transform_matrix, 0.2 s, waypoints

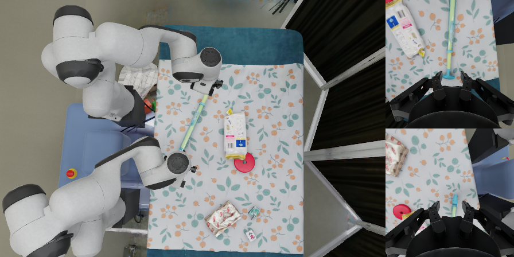R 316 -33 154, -1 0 -100, -96 29 1, 60. L 408 324 151, 0 0 -100, -95 30 0, 50. Camera 367 -53 1490, -1 13 -99, 100 6 0
right matrix: -0.292 -0.956 -0.012 0.316 -0.956 0.292 0.003 -0.033 0.000 0.013 -1.000 0.154; gripper: 0.060
left matrix: -0.300 -0.954 0.002 0.408 -0.954 0.300 -0.002 0.324 0.001 -0.002 -1.000 0.151; gripper: 0.050

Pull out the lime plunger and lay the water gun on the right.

right matrix: -0.333 -0.943 -0.006 0.316 -0.943 0.333 0.003 -0.005 -0.001 0.007 -1.000 0.133
left matrix: -0.333 -0.943 0.000 0.418 -0.943 0.333 -0.002 0.333 0.002 -0.001 -1.000 0.127
